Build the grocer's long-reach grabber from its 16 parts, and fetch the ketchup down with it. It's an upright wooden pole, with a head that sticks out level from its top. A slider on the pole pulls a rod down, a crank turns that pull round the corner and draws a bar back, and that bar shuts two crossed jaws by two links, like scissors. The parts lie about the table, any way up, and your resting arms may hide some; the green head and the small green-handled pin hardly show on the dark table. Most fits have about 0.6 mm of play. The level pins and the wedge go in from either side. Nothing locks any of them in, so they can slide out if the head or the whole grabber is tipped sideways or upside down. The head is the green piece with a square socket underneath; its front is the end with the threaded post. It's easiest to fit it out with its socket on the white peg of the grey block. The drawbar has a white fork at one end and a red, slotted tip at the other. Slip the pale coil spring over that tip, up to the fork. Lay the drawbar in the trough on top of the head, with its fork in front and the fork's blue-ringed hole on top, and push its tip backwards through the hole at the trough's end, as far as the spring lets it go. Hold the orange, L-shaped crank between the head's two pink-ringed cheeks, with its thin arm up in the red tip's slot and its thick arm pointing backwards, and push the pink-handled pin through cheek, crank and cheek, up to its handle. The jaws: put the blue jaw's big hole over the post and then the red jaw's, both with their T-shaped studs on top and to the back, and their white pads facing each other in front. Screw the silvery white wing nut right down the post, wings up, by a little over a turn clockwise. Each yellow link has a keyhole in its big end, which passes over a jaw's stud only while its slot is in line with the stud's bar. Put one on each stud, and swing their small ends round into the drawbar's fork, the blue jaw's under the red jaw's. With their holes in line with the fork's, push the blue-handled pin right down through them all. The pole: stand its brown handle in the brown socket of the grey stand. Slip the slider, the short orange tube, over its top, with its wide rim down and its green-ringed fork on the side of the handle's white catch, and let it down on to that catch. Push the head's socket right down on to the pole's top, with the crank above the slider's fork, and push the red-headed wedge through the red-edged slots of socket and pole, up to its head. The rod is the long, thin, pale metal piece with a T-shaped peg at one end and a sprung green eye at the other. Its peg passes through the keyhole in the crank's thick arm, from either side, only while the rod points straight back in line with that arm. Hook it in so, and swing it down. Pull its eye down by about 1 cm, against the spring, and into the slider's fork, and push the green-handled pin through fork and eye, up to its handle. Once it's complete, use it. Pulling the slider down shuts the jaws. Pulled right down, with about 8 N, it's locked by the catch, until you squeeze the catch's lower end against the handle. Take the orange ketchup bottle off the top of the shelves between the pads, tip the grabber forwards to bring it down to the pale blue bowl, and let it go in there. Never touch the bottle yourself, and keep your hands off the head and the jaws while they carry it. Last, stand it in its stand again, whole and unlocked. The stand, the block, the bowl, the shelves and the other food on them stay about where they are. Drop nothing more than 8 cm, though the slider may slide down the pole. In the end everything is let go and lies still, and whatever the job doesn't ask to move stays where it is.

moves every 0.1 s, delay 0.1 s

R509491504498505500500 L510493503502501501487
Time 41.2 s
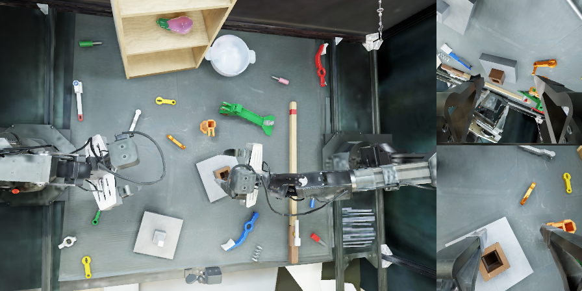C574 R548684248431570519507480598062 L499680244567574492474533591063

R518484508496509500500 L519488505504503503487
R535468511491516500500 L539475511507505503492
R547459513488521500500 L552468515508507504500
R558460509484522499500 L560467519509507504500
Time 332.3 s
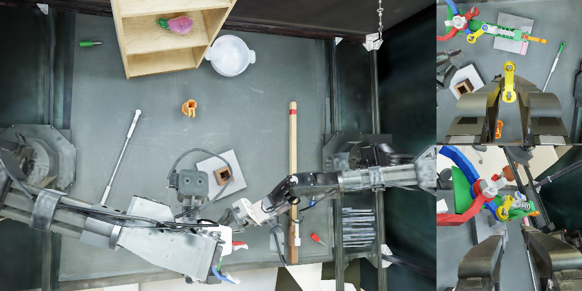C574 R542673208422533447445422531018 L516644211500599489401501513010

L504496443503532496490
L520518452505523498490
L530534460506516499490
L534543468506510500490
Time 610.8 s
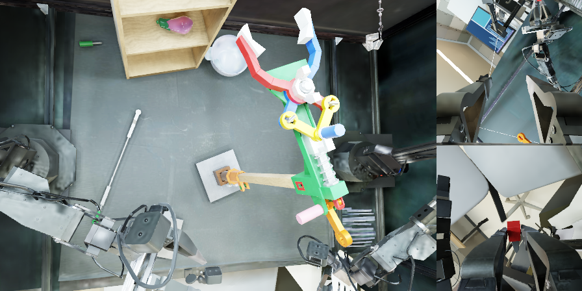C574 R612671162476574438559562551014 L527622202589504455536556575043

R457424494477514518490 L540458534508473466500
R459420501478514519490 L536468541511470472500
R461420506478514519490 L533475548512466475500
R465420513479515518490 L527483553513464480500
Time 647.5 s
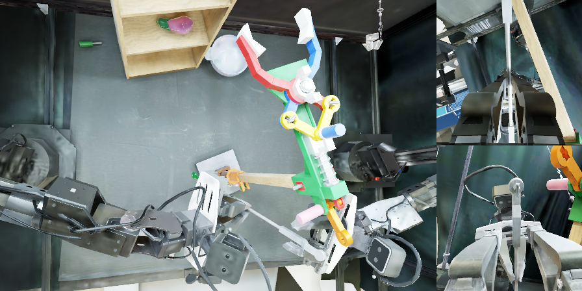C574 R556602221410456503518470594028 L549624230590543502513467594004

R500499500500499500471
R500500501500500500485
R500500500500500500492
R500500500500500500492
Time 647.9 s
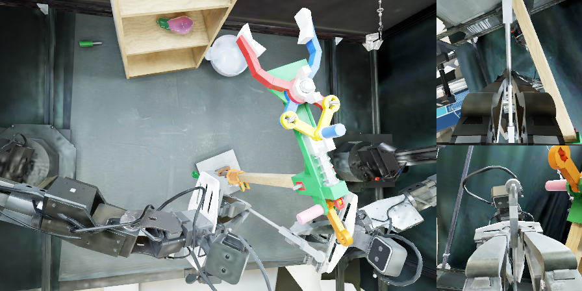C574 R556602222410456503518470594009 L549624230591542502514467593004

R500500500500500500492
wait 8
L500500500500500500516
L500500501500500500516
L500500500500500500512
L501502500
L501502499
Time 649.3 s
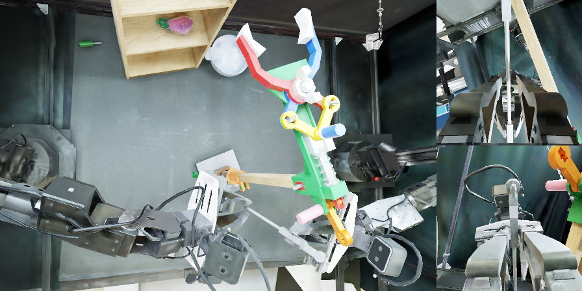C574 R556602222410456503517470594009 L549624230591542502513467594018

L501503499
L501502499
L501502499
L501503499
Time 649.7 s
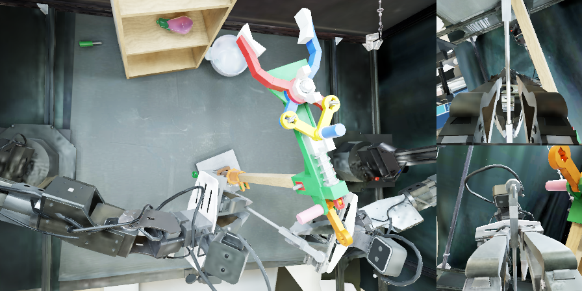C574 R556602222410456503517470594009 L549624230591542502513468594018

L501502499
L501503499
L501503499
L501503499
L501503499
L501503499
L501503499
L501503499
L501503499
L501503499
L501502499
L501502499
L501502499
L497500499
L494499499
L485495499
L476490499
L470489498
L468491498
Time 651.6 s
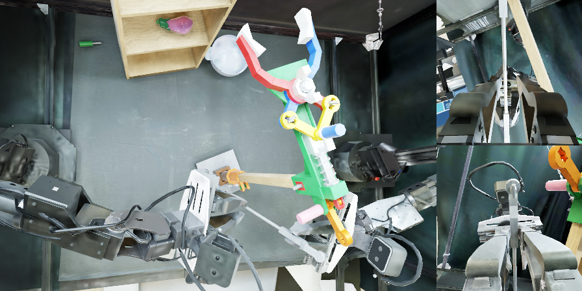C574 R556602222410456503517470594009 L546621230591541503512468594018

R500500497498498500492 L476497498
R501500495497496499492 L486501498
R503498481491487496492 L494506498
R505497469486478494492 L497506498
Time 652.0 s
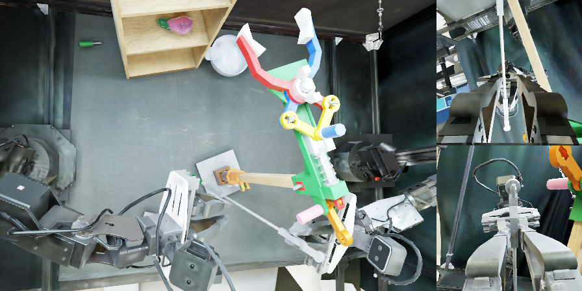C574 R556602221410456502516472595009 L538616230591541502512468594018

R511496457480470490492 L497507498
R515497450478467487492 L497507498
R520498450476467483492 L498507498
R522501452477468479492 L498507498
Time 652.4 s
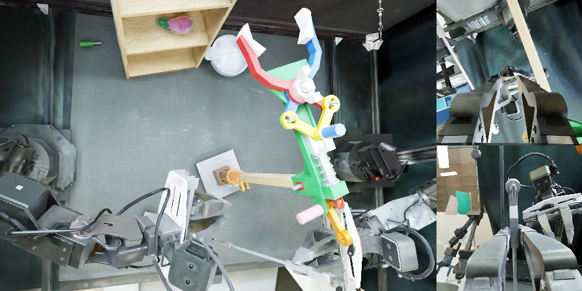C574 R559603207408468479478500597009 L537616230591541502512468594018

R524499459476472476492 L500506499500499501500
R523499465475476474492 L502505501499497501500
R519494475472481473492 L511501507493488498525
R516489482471485473492 L520497513487480496525
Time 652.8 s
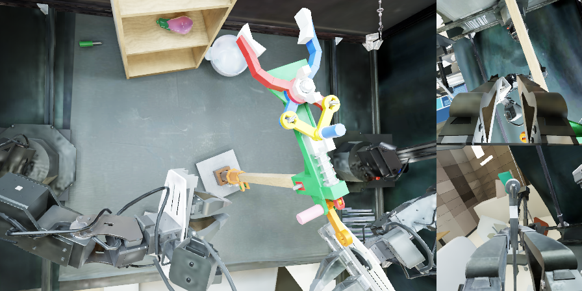C574 R567604194411485456454542578009 L538616232591540505508470595023

R510482492469491473492 L527487516483474490515
R504477499468495473492 L530480518482471486500
R498469507465500475492 L524481514486477486500
R492467514465502477492 L518483511491483488500
